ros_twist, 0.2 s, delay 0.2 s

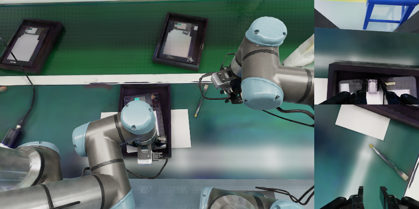R 390 -236 132, 0 0 -100, 94 34 0, 32. L 232 45 48, 0 0 -100, -3 100 0, 26. Camera 74 -14 779, 40 3 -91, 0 -100 -4

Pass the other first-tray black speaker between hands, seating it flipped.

right_twist: {linear: {x: 0.000, y: 0.000, z: 0.000}, angular: {x: 0.00, y: 0.00, z: 0.00}}
right_gripper: {position: 0.033}
left_twist: {linear: {x: 0.000, y: 0.000, z: 0.000}, angular: {x: 0.00, y: 0.00, z: 0.00}}
left_gripper: {position: 0.026}
